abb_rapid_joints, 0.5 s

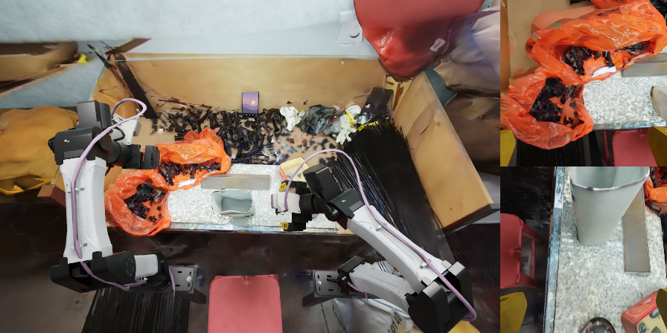R joints 33 62 45 -38 -24 -58, 196 -87 168, 22 62 -75, 95 4 31, 93. L joints 12 77 97 -84 6 12, 271 335 315, 45 -2 -89, -2 -100 1, 94. Camera -126 -3 936, 52 2 -85, 3 -100 -1
T_ROB_R: MoveAbsJ [33.1,62.3,45.5,-38.2,-23.5,-57.9], vmax, fine, tool0;
T_ROB_R: g_MoveTo 93.2;
T_ROB_L: MoveAbsJ [11.7,76.6,96.8,-84.0,6.1,11.6], vmax, fine, tool0;
T_ROB_L: g_MoveTo 94.4;

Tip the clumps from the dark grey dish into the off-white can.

T_ROB_R: MoveAbsJ [14.9,68.0,39.8,-38.8,-36.9,-82.6], vmax, fine, tool0;
T_ROB_R: g_MoveTo 94.1;
